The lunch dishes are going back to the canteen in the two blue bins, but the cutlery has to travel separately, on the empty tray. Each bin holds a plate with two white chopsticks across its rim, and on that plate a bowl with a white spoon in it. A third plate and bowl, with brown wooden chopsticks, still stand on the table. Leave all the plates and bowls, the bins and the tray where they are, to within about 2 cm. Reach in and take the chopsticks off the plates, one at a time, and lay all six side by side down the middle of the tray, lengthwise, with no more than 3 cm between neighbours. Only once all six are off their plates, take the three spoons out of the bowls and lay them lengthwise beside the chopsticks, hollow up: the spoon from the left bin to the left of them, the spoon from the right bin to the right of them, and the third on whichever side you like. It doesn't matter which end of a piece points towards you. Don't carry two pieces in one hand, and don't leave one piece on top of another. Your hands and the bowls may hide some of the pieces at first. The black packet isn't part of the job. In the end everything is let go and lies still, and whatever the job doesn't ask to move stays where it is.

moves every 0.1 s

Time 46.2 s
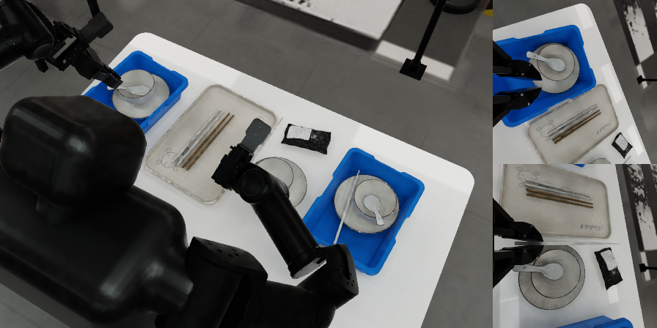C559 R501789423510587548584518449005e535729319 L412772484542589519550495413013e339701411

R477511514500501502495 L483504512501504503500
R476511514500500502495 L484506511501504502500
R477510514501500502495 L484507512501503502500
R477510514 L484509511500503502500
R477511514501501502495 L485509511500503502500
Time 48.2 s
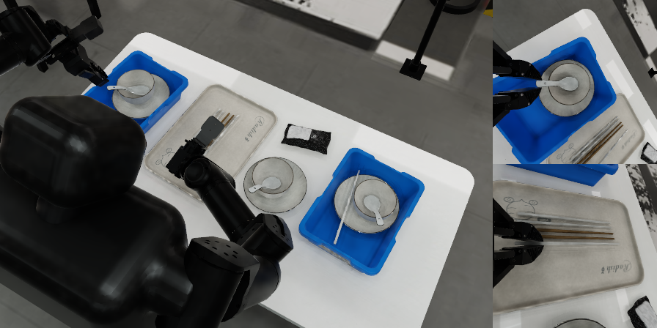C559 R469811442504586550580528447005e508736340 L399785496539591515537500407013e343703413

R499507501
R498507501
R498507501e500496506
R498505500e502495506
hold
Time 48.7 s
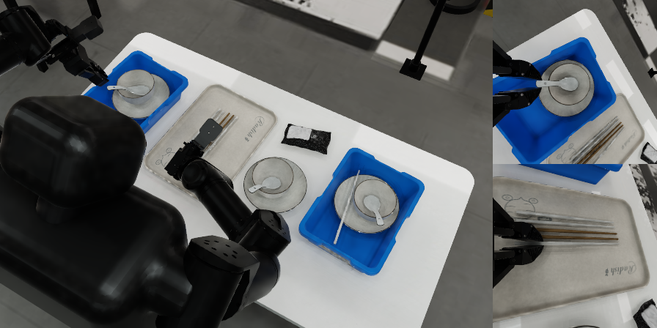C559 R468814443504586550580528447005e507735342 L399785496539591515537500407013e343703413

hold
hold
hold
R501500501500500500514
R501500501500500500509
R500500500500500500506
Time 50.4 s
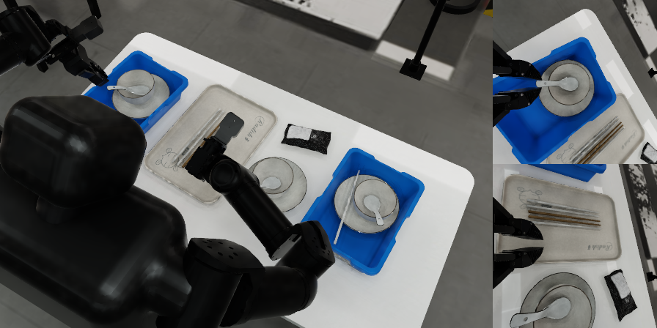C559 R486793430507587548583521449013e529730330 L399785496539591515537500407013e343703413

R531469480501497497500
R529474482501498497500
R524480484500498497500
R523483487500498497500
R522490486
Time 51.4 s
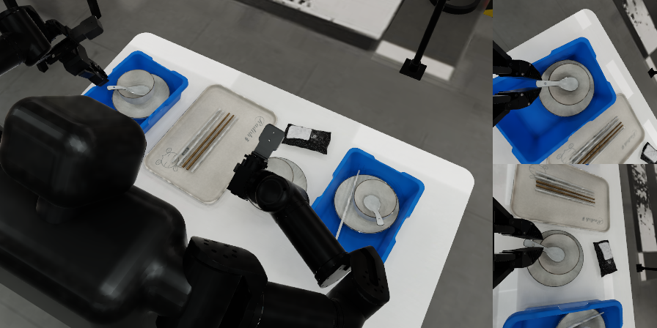C559 R512782412511587548588514454013e548717310 L399785496539591515537500407013e343703413

R524502484500498497500e507494479
R523502484
R524502483499499498500
R524502483499499497500
R524502484500498497500
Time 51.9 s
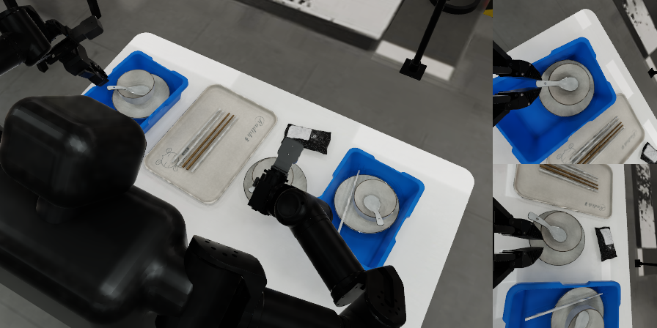C559 R524784403513587547589511456013e552712300 L399785496539591515537500407013e343703413

R524502483
R525503483499499498500
R524503483499499497500
R524504484500498497500
R524504483
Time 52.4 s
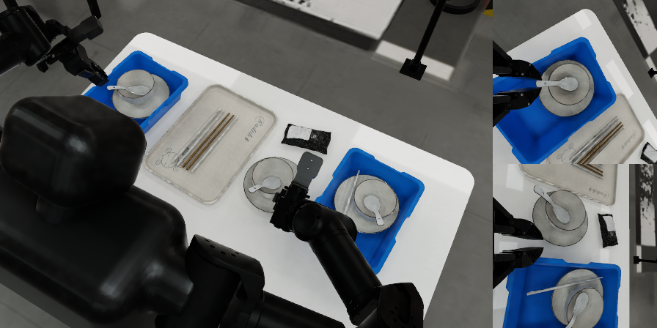C559 R537786394514587547591508459013e555704291 L399785496539591515537500407013e343703413

R524504483499499498500
R524505483499499497500
R524505483
R525506482499499498500
R526506483499499497500
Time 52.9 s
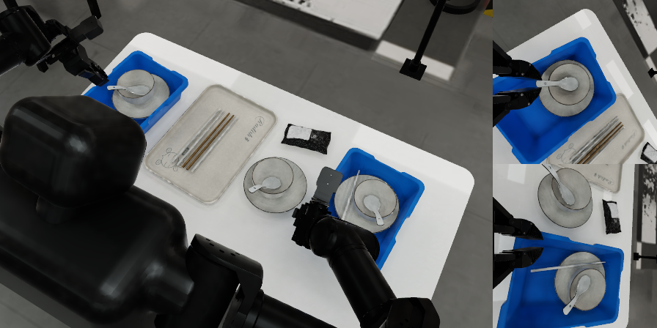C559 R549788386516587547592504461013e556697284 L399785496539591515537500407013e343703413

R525507483499499497500
R515505489
R513504491
R513505491500499499500
R516506489
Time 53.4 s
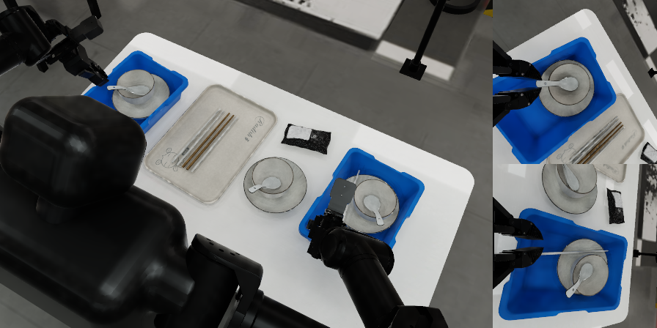C559 R557790380518587547593502462013e556693281 L399785496539591515537500407013e343703413

R510504493
R508505496
R506506498500499499500
R505507498
R504507499e498507499
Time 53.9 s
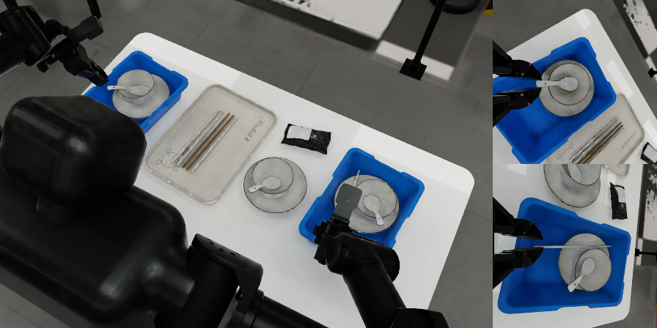C559 R560793378518587547593501463013e556693280 L399785496539591515537500407013e343703413

R505507499e498507499
R505506499
R504505499
R502502500
hold
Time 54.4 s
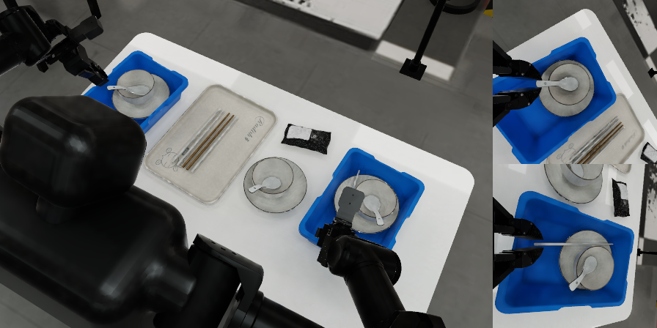C559 R562795378518587547593501463013e555695280 L399785496539591515537500407013e343703413

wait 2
R502506505
R504512510
R504515512
R505516511
R504514508
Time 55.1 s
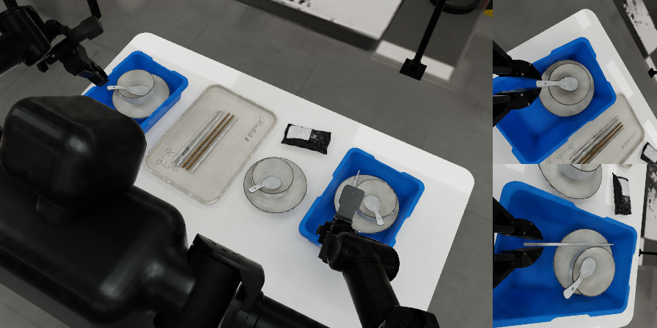C559 R563801383518586547593501463013e555701284 L399785496539591515537500407013e343703413

R502508504
R501507503
R501508503
R501508502
R501507502
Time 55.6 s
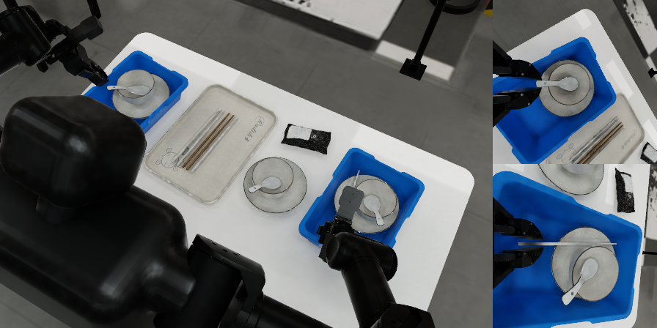C559 R564805384518587547593501463013e554704286 L399785496539591515537500407013e343703413

R501507502
R501507503
R501506503
R500503502
hold
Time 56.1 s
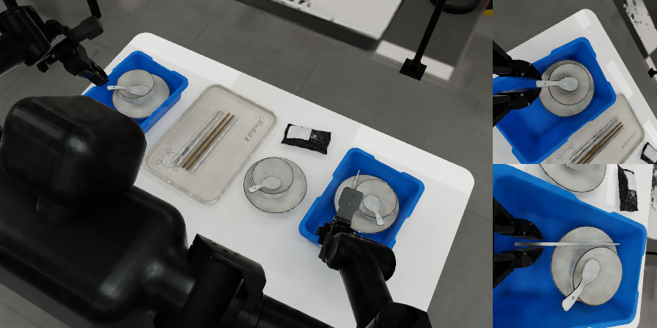C559 R564808385518587547593501463013e553706288 L399785496539591515537500407013e343703413

hold
hold
R500500501500500499487
R500500500500500499487
R500500500500500500493
R500500500500500500495
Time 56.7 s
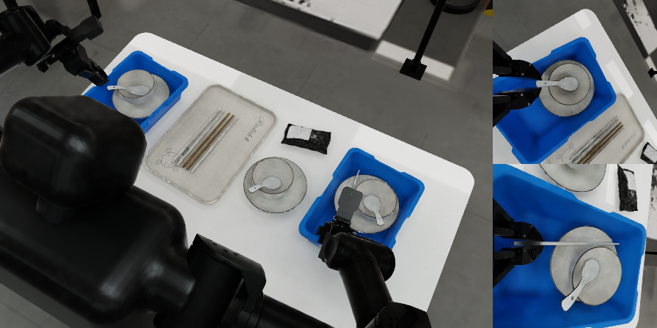C559 R564808385518586547593500463005e553706288 L399785496539591515537500407013e343703413

R500500500500500500495
R500500500500500500495
R498492500
R496484501
R491471506
R487462509
R476460517501501502495
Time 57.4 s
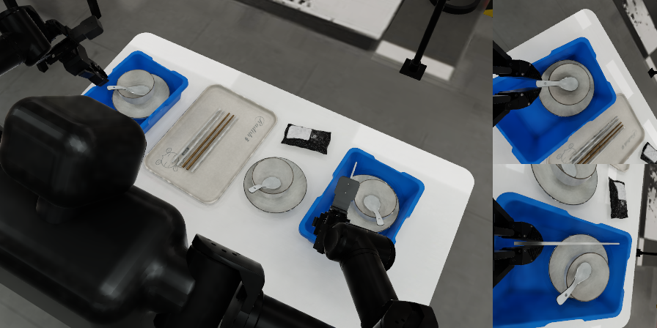C559 R560796387519587546592500462005e555702287 L399785496539591515537500407013e343703413

R466463522501502503495
R461467525502501504495
R463470524502501504495
R469475520502501503495
R472479519502501503495
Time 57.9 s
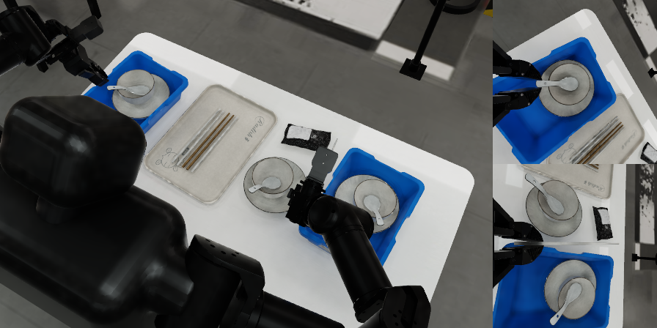C559 R543782397515587547591506458005e555705293 L399785496539591515537500407013e343703413

R475484516e494515512
R476486517501501502495e493517513
R474493515501501503495
R475498515501501503495
R474503515501501503495
